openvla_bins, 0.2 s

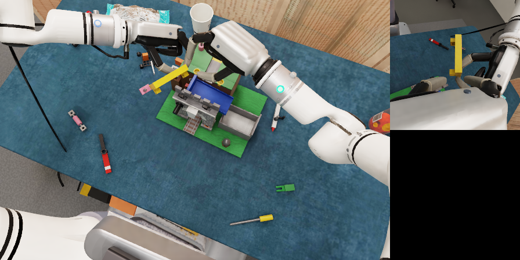R 1 -133 530, -78 31 55, -50 -84 -23, 29, tips -4 72 125, -2 124 132, -9 86 77, -27 86 72, -46 90 69. L -30 -126 560, 49 84 23, 80 -54 27, 9, tips -2 78 132, 0 113 138, 10 86 85, 28 87 81, 46 93 78. Camera 767, 0 -30 -95

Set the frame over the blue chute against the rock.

121 130 133 128 128 128 96 128 128 128 128 128 128 128 128 128 128 128 128 128 128 128 128 128 129 128 128 128 0 128 128 128 128 128 128 128 128 128 128 128 128 128 128 128
